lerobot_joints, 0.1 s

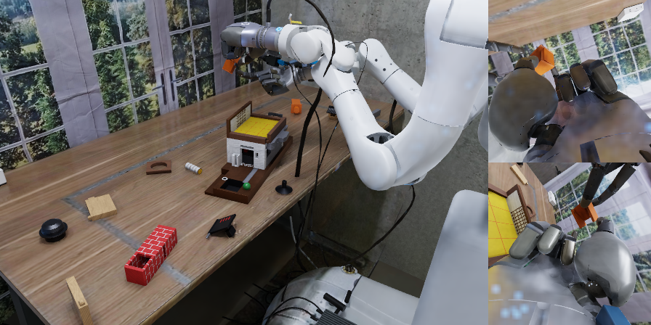R joints -59 11 1 -129 42 -54 -17, 585 -41 276, 49 81 32, -47 -7 88, 52, tips -75 -129 231, -73 -193 231, -38 -144 129, -10 -143 128, 2 -156 117. L joints 50 -1 34 -123 104 29 -38, 589 12 300, 55 -18 -82, 79 44 43, 30, tips -64 144 222, -64 185 223, -30 148 125, -9 148 127, 6 160 114. Camera -58 863 550, 51 -71 -48, -81 -58 0
{"right_j1.pos": -59.2, "right_j2.pos": 11.2, "right_j3.pos": 1.3, "right_j4.pos": -128.6, "right_j5.pos": 41.8, "right_j6.pos": -54.3, "right_j7.pos": -16.7, "right_grip.pos": 54, "right_thumb_x.pos": -75.0, "right_thumb_y.pos": -129.2, "right_thumb_z.pos": 230.9, "right_index_x.pos": -73.0, "right_index_y.pos": -192.9, "right_index_z.pos": 231.1, "right_middle_x.pos": -38.3, "right_middle_y.pos": -143.7, "right_middle_z.pos": 128.7, "right_ring_x.pos": -10.5, "right_ring_y.pos": -143.2, "right_ring_z.pos": 128.4, "right_little_x.pos": 1.7, "right_little_y.pos": -156.0, "right_little_z.pos": 117.0, "left_j1.pos": 50.2, "left_j2.pos": -0.8, "left_j3.pos": 33.7, "left_j4.pos": -123.0, "left_j5.pos": 103.9, "left_j6.pos": 29.1, "left_j7.pos": -38.1, "left_grip.pos": 31, "left_thumb_x.pos": -63.8, "left_thumb_y.pos": 144.4, "left_thumb_z.pos": 222.2, "left_index_x.pos": -63.7, "left_index_y.pos": 184.8, "left_index_z.pos": 223.2, "left_middle_x.pos": -30.3, "left_middle_y.pos": 148.4, "left_middle_z.pos": 124.5, "left_ring_x.pos": -9.0, "left_ring_y.pos": 148.2, "left_ring_z.pos": 127.0, "left_little_x.pos": 6.4, "left_little_y.pos": 159.9, "left_little_z.pos": 113.7}

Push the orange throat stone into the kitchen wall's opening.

{"right_j1.pos": -58.2, "right_j2.pos": 9.6, "right_j3.pos": -0.3, "right_j4.pos": -127.5, "right_j5.pos": 43.5, "right_j6.pos": -52.8, "right_j7.pos": -19.2, "right_grip.pos": 57, "right_thumb_x.pos": -75.0, "right_thumb_y.pos": -129.2, "right_thumb_z.pos": 230.9, "right_index_x.pos": -72.9, "right_index_y.pos": -192.5, "right_index_z.pos": 231.1, "right_middle_x.pos": -38.3, "right_middle_y.pos": -143.7, "right_middle_z.pos": 128.6, "right_ring_x.pos": -10.5, "right_ring_y.pos": -143.2, "right_ring_z.pos": 128.4, "right_little_x.pos": 1.7, "right_little_y.pos": -156.0, "right_little_z.pos": 117.0, "left_j1.pos": 50.2, "left_j2.pos": -0.8, "left_j3.pos": 33.7, "left_j4.pos": -123.0, "left_j5.pos": 103.9, "left_j6.pos": 29.1, "left_j7.pos": -38.1, "left_grip.pos": 16, "left_thumb_x.pos": -63.8, "left_thumb_y.pos": 144.3, "left_thumb_z.pos": 222.2, "left_index_x.pos": -63.7, "left_index_y.pos": 184.7, "left_index_z.pos": 223.2, "left_middle_x.pos": -30.3, "left_middle_y.pos": 148.4, "left_middle_z.pos": 124.5, "left_ring_x.pos": -9.0, "left_ring_y.pos": 148.2, "left_ring_z.pos": 127.1, "left_little_x.pos": 6.4, "left_little_y.pos": 159.9, "left_little_z.pos": 113.7}
